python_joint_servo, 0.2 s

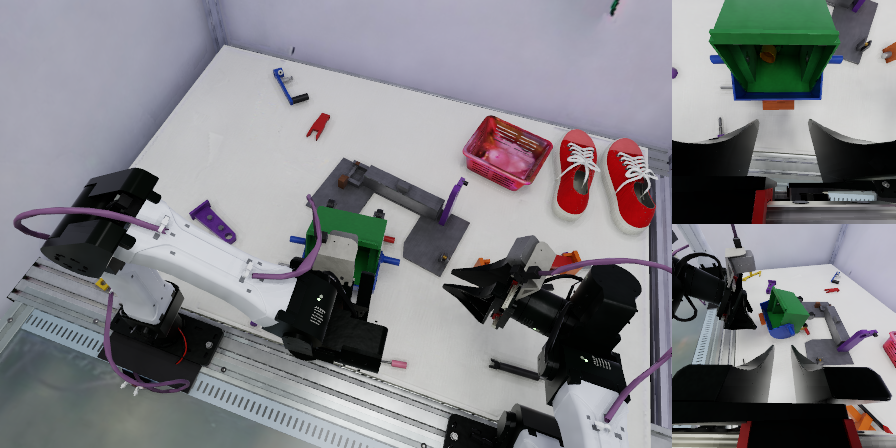R joints -1 41 17 6 -75 -18, 184 -146 172, 25 96 -9, 97 -25 2, 26. L joints -86 95 62 -56 -51 -92, 129 31 85, 77 5 -63, 9 -100 4, 78. Camera -153 -67 800, 50 17 -85, 33 -94 1
right.servo_j([-0.016, 0.723, 0.302, 0.106, -1.308, -0.323])
right.gripper.move(0.026)
left.servo_j([-1.493, 1.652, 1.074, -0.981, -0.887, -1.600])
left.gripper.move(0.078)

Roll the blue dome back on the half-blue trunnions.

left.servo_j([-1.454, 1.649, 1.030, -0.910, -0.906, -1.523])
